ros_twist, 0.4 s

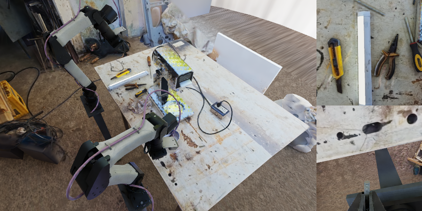R 144 -276 125, -2 -1 -100, -21 -98 2, 3. L 279 363 307, 47 2 -88, 3 -100 -1, 90. Camera -10 -547 841, 34 55 -76, 85 -53 0

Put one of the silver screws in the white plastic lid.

right_twist: {linear: {x: 0.062, y: 0.192, z: -0.112}, angular: {x: -0.01, y: 0.01, z: 0.86}}
right_gripper: {position: 0.000}
left_twist: {linear: {x: 0.000, y: 0.000, z: 0.000}, angular: {x: 0.00, y: 0.00, z: 0.00}}
left_gripper: {position: 0.090}
